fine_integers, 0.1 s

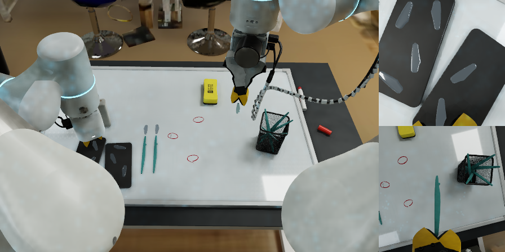R 612 -113 264, -1 0 -100, -27 -96 1, 6. L 671 304 37, 0 0 -100, -38 92 0, 23. Camera 61 34 836, 64 -3 -77, -3 -100 1
61155,-11252,26398,31068,-4347,-101,606,67068,30425,3658,-6120,30773,-66,2277

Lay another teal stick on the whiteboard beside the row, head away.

63384,-4456,25125,31302,-2809,-123,0,67182,30433,3079,-6072,30770,-8,2326
